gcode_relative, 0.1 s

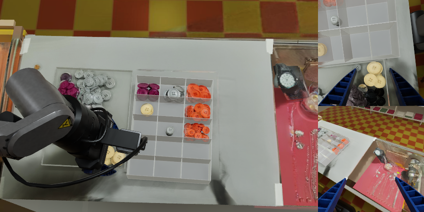R 239 -410 223, 73 32 -61, 39 -92 -1, 102. L 346 104 27, -8 -33 -94, -98 22 1, 69. Camera 126 19 888, 35 -2 -93, -6 -100 0

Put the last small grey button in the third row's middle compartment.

T2 G91 G1 X9.0 Y-3.0 Z6.3 A1.5 B-0.5 C-4.3 S28.8
